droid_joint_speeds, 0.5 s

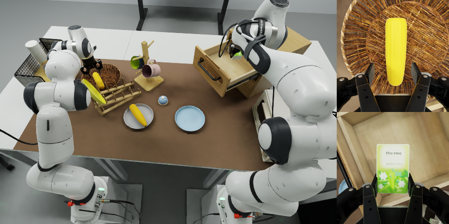R joints -17 0 17 -98 4 117 -10, 643 -350 363, 33 10 -94, 20 -98 -3, 50. L joints -8 37 19 -79 -11 111 -19, 707 507 95, -1 1 -100, 57 -82 -2, 64. Camera -143 -47 998, 54 3 -84, 7 -100 0

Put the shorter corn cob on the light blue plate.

[0.00, 0.00, 0.00, 0.00, 0.00, 0.00, 0.00, 0.88, 0.01, -0.01, -0.02, -0.01, 0.00, 0.01, -0.01, 0.27]
